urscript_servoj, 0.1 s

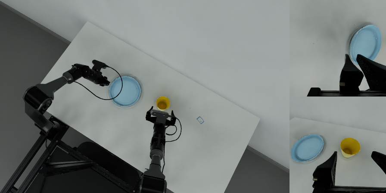R joints 21 95 -35 0 -19 -1, 378 -162 109, 77 27 -58, 33 -94 0, 100. L joints -6 104 -62 -27 41 6, 362 197 66, 20 -30 -93, 7 -95 32, 27. Camera 129 -204 1347, 21 13 -97, 52 -86 0
servoj([0.3596, 1.6625, -0.6116, -0.0015, -0.3332, -0.0205]) # right
rq_move(0) # right
servoj([-0.1133, 1.8194, -1.0760, -0.4776, 0.7127, 0.1054]) # left
rq_move(186) # left

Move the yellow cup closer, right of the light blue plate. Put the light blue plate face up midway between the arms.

servoj([0.3633, 1.6884, -0.6403, -0.0062, -0.3450, -0.0168]) # right
servoj([-0.1107, 1.8516, -1.1179, -0.4982, 0.7460, 0.0993]) # left
